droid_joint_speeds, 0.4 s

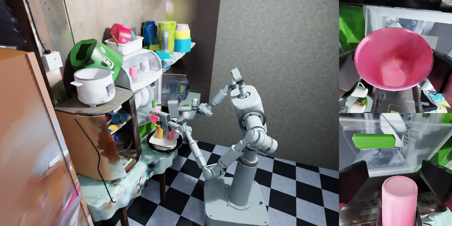R joints -36 85 50 -112 -32 74 133, 744 -153 348, 98 -9 -15, -15 2 -99, 86. L joints -139 -95 142 -97 14 38 -125, 762 -42 341, 78 -61 -13, 16 -1 99, 73. Base. Camera 461 1327 1238, 11 -85 -52, -99 -13 0

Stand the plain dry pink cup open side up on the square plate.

[0.03, -0.02, -0.01, -0.01, 0.03, 0.04, 0.01, 0.02, -0.02, 0.03, 0.03, 0.01, 0.02, -0.01, -0.07, 0.21, 0.000, 0.000, 0.000]
